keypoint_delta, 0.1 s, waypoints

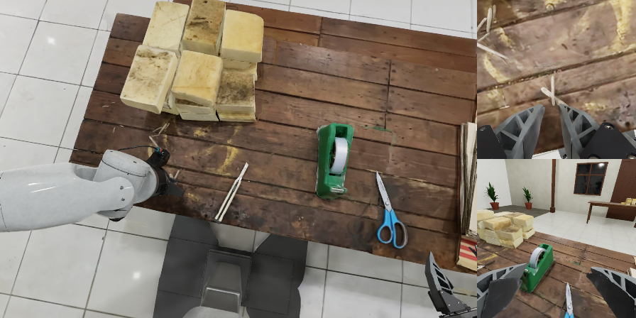R 389 509 -64, -21 26 94, 97 -3 23, 79. L -189 708 102, 7 98 17, 91 0 -41, 17. Camera 763, 0 98 22, 100 0 0

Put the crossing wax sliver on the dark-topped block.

L508536516496501501504501498
